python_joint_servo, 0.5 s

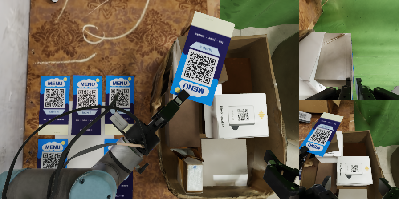R joints -73 -54 -111 -76 82 -163, 379 -282 429, 49 1 -87, -3 -100 -2, 88. L joints -90 -86 -123 -151 -46 -90, 505 -101 304, 71 -70 0, 0 0 100, 12. Camera 444 1 859, 9 -4 -99, 0 -100 4
right.servo_j([-1.278, -0.947, -1.946, -1.330, 1.436, -2.845])
right.gripper.move(0.088)
left.servo_j([-1.578, -1.504, -2.145, -2.638, -0.799, -1.567])
left.gripper.move(0.012)

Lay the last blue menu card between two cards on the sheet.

left.servo_j([-1.578, -1.512, -2.138, -2.636, -0.791, -1.569])
left.gripper.move(0.000)
